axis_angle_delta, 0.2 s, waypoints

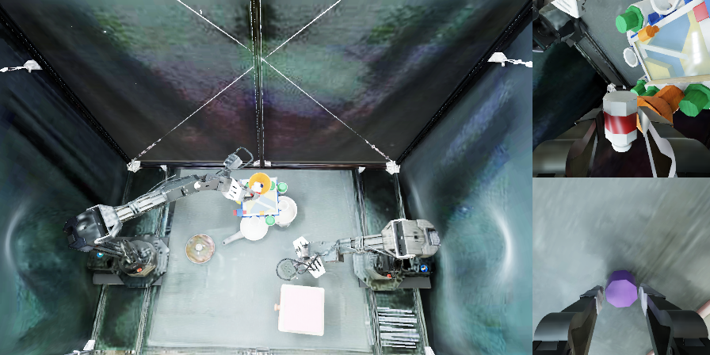R 5 -185 28, 0 1 -100, -86 -51 -1, 37. L 195 21 257, 10 -79 -61, 59 54 -60, 34. Camera -188 -37 1241, 41 1 -91, 1 -100 -1

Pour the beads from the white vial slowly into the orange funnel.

right position: 0.1 -0.3 -0.3; rotation: -0.77 0.41 -0.48 0.5; gripper: 5.0
left position: 0.0 0.0 0.0; rotation: 0.29 0.96 -0.01 5.0; gripper: 2.0
